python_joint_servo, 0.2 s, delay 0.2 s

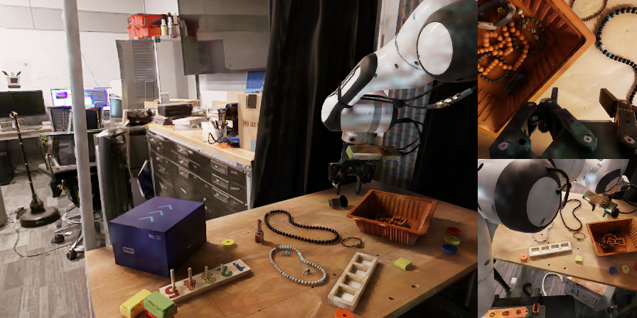R joints -15 30 -24 -97 20 131 -10, 571 -403 111, 12 -2 -99, 62 78 6, 56. Camera 128 478 466, 70 -67 -25, -69 -72 -3
arm.servo_j([-0.267, 0.520, -0.421, -1.701, 0.355, 2.281, -0.177])
arm.gripper.move(0.056)

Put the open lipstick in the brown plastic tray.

arm.servo_j([-0.195, 0.395, -0.357, -1.881, 0.319, 2.415, -0.320])
